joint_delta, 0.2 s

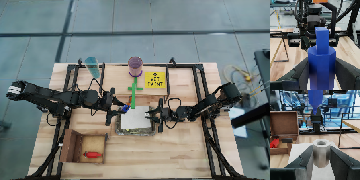R joints 15 96 19 76 18 1, -44 -67 159, 7 100 -1, 100 -7 0, 20. L joints -7 71 45 8 -1 -3, -40 56 252, -6 -95 -29, -100 5 4, 32. Camera -300 -7 1038, 42 1 -91, 0 -100 -1

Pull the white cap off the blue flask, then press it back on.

R500496499496500501480 L500500500500500500468
